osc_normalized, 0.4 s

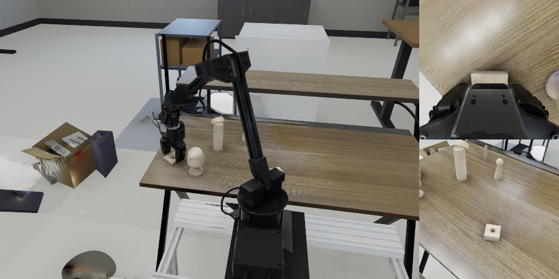R 233 258 19, 2 2 -100, -57 -82 -3, 50. Camera -534 18 548, 84 15 -52, 17 -99 0

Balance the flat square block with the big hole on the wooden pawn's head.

[0.001, 0.000, -0.034, 0.000, 0.000, 0.000, -1.00]
